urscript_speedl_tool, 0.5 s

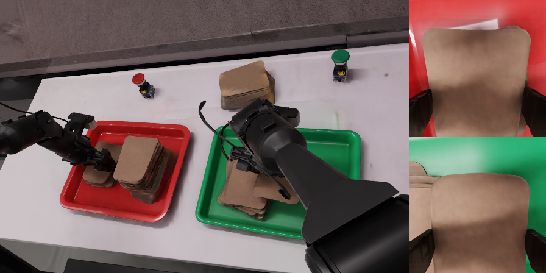R -52 627 281, 3 99 12, 94 1 -35, 84. L -518 683 396, 4 100 8, 94 -1 -35, 84. Camera 716, -27 82 51, 95 31 0

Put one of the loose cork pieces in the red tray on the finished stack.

speedl(in_tool([-0.025, -0.104, 0.042, -0.01, 0.00, -0.09]), a=5) # right
rq_move(59) # right
speedl(in_tool([0.004, -0.001, -0.014, 0.01, 0.01, 0.00]), a=5) # left
rq_move(59) # left
